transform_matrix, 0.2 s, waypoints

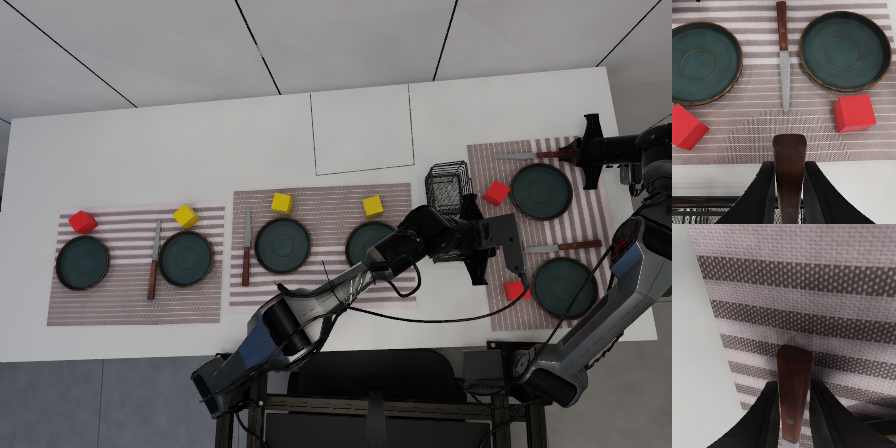R 470 -481 20, 31 31 -90, -95 2 -32, 16. L 250 -238 189, 0 -63 -78, -100 0 0, 15. Camera 146 -9 979, 20 8 -98, -5 -99 -9
right matrix: 0.082 -0.948 0.308 0.470 -0.951 0.017 0.308 -0.481 -0.297 -0.318 -0.900 0.020; gripper: 0.016
left matrix: -0.004 -1.000 0.003 0.250 -0.779 0.001 -0.627 -0.238 0.627 -0.005 -0.779 0.189; gripper: 0.015

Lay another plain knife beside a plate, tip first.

right matrix: 0.077 -0.950 0.301 0.470 -0.952 0.020 0.307 -0.481 -0.297 -0.310 -0.903 0.010; gripper: 0.010
left matrix: -0.003 -1.000 0.015 0.251 -0.773 -0.007 -0.635 -0.237 0.635 -0.014 -0.773 0.196; gripper: 0.010
